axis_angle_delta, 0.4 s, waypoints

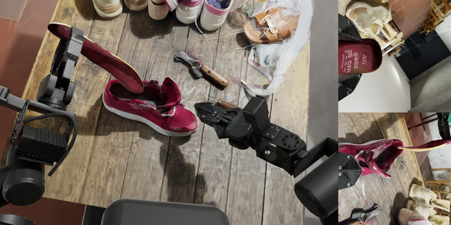R 377 -74 145, 40 73 -55, 86 -51 -5, 0. L 447 249 261, 100 1 -2, 2 -55 83, 59. Camera 144 30 859, 28 -4 -96, 16 -98 8

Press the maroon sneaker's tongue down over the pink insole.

right position: 0.0 0.0 0.0; rotation: -0.89 -0.43 -0.13 0.1
left position: -0.2 -0.9 -1.0; rotation: -0.72 -0.45 0.52 3.5; gripper: 1.9
